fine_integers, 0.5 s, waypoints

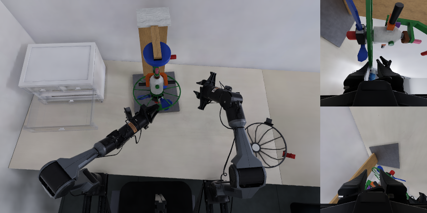R 419 -168 285, 56 38 -74, -83 25 -50, 32. L 317 18 259, 72 -67 -17, 25 3 97, 19. Camera -6 -3 1088, 37 0 -93, 6 -100 2
41898,-16810,28548,-15736,18130,-1147,3241,31716,1756,25944,15393,8551,4558,1902

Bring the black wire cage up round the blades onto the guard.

41155,-27232,22584,-19322,18528,-3852,3146,28651,4567,26198,15541,8626,4541,1904
